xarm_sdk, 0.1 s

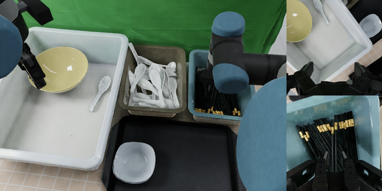R 554 -170 100, 10 -11 -99, 19 98 -9, 26. L 334 303 351, 0 -2 -100, -64 -77 1, 85. Camera 4 -2 792, 57 8 -82, 14 -99 0
right.set_servo_cartesian([554.1, -170.1, 99.7, -174.6, 6.7, 169.7])
right.set_gripper_position(264)
left.set_servo_cartesian([333.6, 302.7, 351.2, 179.2, -0.4, -39.5])
left.set_gripper_position(849)

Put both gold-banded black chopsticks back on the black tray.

right.set_servo_cartesian([561.2, -174.0, 94.8, -173.8, 6.9, 169.5])
right.set_gripper_position(263)
left.set_servo_cartesian([333.5, 302.7, 351.1, 179.2, -0.4, -39.5])
